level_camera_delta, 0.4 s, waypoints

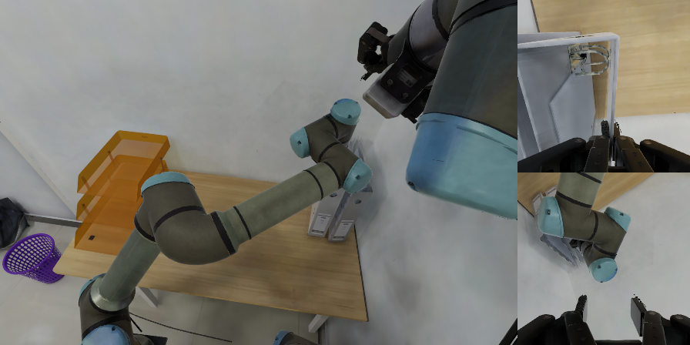R 209 189 385, 14 67 73, -77 -39 50, 50. L 275 652 645, 11 96 26, -96 4 26, 4. Camera 986, 3 73 69, 100 -4 0

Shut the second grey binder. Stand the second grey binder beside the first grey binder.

R500500500500500500501 L499504500500500500496
